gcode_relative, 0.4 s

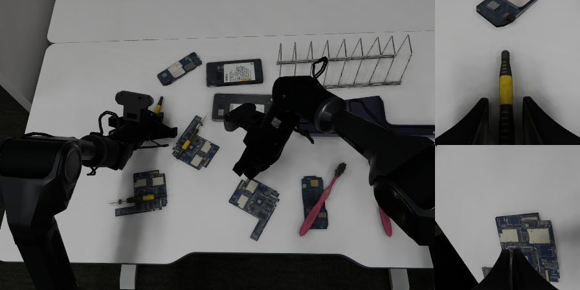R 290 8 84, -29 35 -89, 67 -59 -45, 3. L 462 246 12, 73 -16 -66, -21 -98 1, 27. Camera -4 4 858, 41 9 -91, 4 -100 -8

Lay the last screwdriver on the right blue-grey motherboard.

T1 G91 G1 X0.2 Y-0.3 Z-0.3 A0.0 B0.0 C0.0 S2.1
T2 G91 G1 X-0.2 Y-0.3 Z-0.1 A0.0 B0.0 C0.0 S2.4
